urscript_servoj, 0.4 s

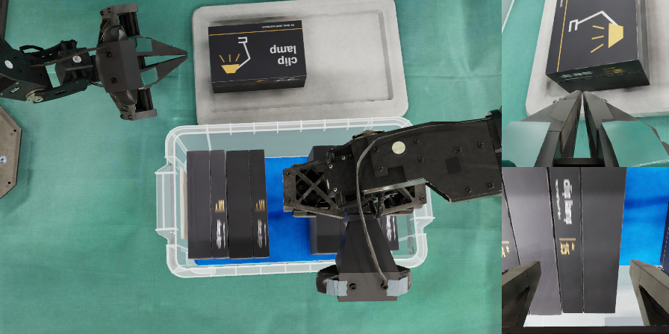R joints 10 7 12 1 73 -82, -68 -96 143, -1 -3 -100, -3 100 -3, 64. L joints 23 1 65 -1 -37 28, 143 121 80, 34 -81 -48, -90 -14 -41, 0. Camera -153 9 790, 18 1 -98, 1 -100 -1
servoj([0.1683, 0.1191, 0.2079, 0.0203, 1.2688, -1.4302]) # right
rq_move(2) # right
servoj([0.4024, 0.0236, 1.1289, -0.0165, -0.6522, 0.4888]) # left
rq_move(255) # left

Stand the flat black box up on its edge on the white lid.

servoj([-0.0050, -0.1603, 0.3428, 0.0152, 1.1125, -1.1483]) # right
rq_move(0) # right
